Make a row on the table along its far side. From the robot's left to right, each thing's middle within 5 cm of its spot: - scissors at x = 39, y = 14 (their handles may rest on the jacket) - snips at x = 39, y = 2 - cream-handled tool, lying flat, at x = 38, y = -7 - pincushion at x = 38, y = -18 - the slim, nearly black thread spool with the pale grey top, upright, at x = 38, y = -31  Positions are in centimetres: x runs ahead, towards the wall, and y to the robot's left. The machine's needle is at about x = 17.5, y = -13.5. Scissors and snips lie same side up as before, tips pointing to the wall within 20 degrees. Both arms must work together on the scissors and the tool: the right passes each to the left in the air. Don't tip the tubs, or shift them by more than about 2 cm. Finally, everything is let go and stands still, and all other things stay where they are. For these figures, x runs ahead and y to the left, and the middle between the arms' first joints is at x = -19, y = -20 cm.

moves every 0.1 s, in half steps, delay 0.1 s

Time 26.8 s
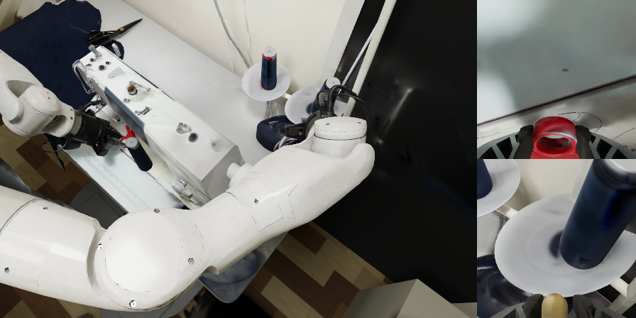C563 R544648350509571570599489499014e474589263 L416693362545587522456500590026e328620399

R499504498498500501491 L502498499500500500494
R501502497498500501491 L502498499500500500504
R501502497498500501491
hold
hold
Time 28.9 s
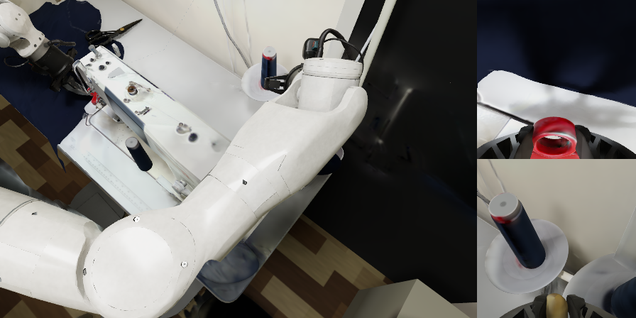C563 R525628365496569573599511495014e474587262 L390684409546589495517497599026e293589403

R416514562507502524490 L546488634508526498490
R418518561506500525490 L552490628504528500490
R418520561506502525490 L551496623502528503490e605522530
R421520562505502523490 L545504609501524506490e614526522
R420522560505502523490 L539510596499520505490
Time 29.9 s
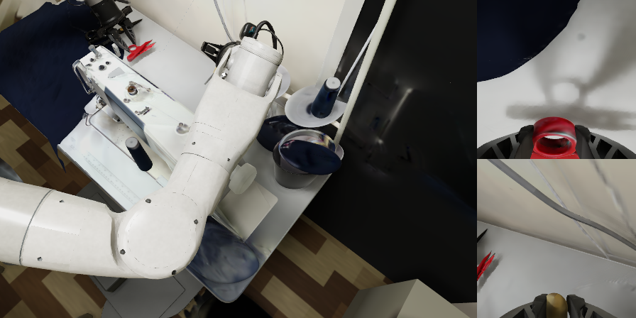C563 R485640396475559577586550489014e471604276 L410689449538590477553499585026e341598409

R423520563497504523490 L493526504
R423518563497504523490e488520549 L495512503500500500521
R426518563496504521490e489514551 L494504501498500501521
R428516562494506520490 L496500500498500501514
R423512563492506521490
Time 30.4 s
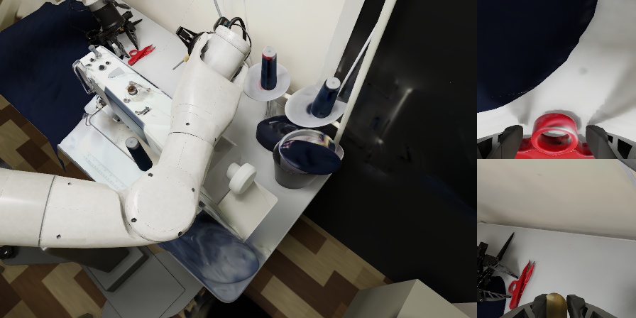C563 R466646412468557575574565482014e467611288 L409692449537590477553500585045e344601407

R424512560492506521490 L496488500
R429510557494506520490 L496472500
R438508549493504519490e485500549 L498442501501498497490
R446506542491504517490e487492545 L501424495498494497490
R461504533492504510490 L525414471489470486494
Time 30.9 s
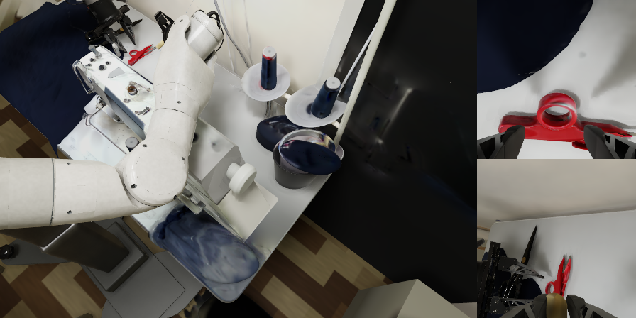C563 R448650425461557572560575473014e461614301 L408682450539590478550500587036e334597409

R467500527495504508490 L550412447480448475500
R479498520497502507490 L552410424476442475500
R483498515499502505490 L558404414474438476500
R494496509e506486506 L548406417477446481500
R498494504e510482501 L541412421480454486500
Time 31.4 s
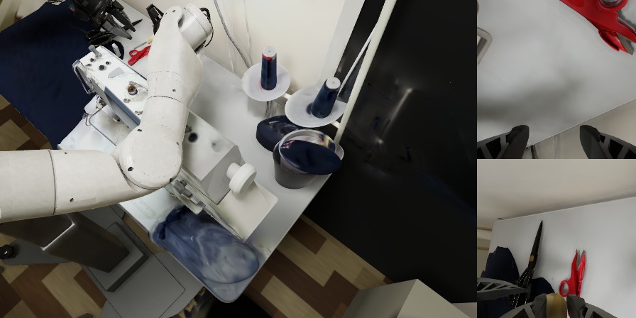C563 R442651429459557571556577469014e459614307 L421658436566575492496514599036e311593409

R505496501 L533426438483462491500
R504494502 L522440447487472494500
R503494501 L513460467491482496500
R504494502 L508476479495490499500
R503496501e507488500 L503490493
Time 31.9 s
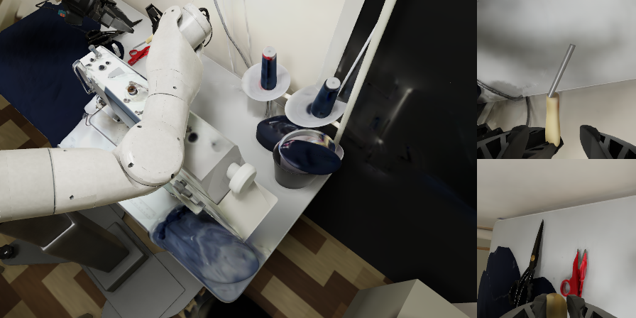C563 R443651429459558571556577469014e460612307 L427644425570571501473526593036e304594407

R501496502e507488500 L501498497
hold
hold
hold
hold
hold
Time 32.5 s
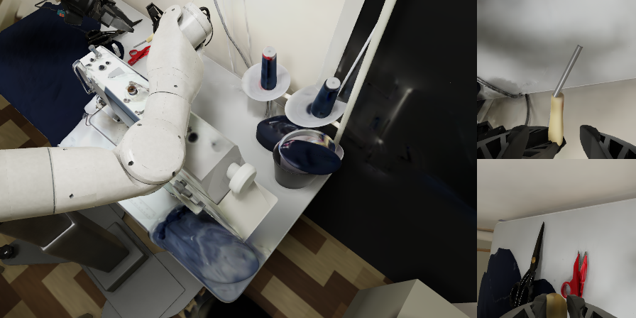C563 R443651429460558571556577469014e461611306 L427644424570571501472526593036e304595407

hold
hold
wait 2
L508506502
L515514502502502499500
L533530501502504499500
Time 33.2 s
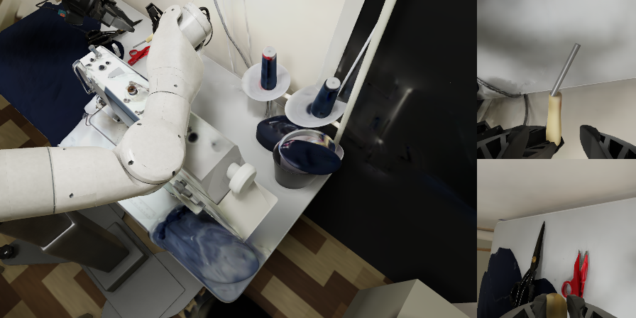C563 R443650429459557571556577470014e461611306 L428644425570571501473526593036e305595407

L543542502503506501500
L539540500
L530534503
L522522501
L513514499
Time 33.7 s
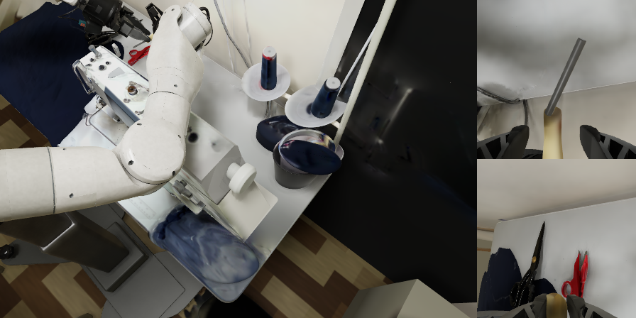C563 R443650429460557571556577470014e461611306 L436653425570571500475524594036e313599408

L507506500500500500465
L503504498500500500465
L503502498500500500480
L500502500500500500489e500490504
L500502500500500500489e499490503
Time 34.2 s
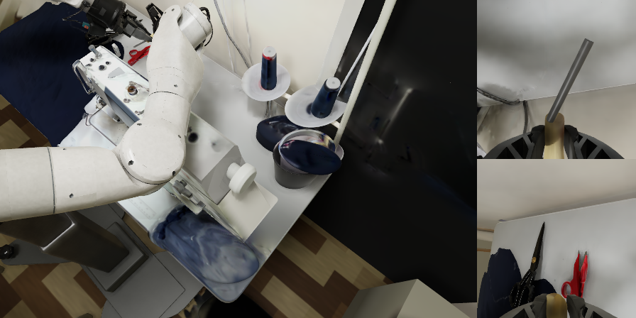C563 R443651429460558571556577469014e461611306 L438654425571571500475525594012e315600409

L500502500500500500489
hold
hold
R500500500500498500520
R500498500500498500520
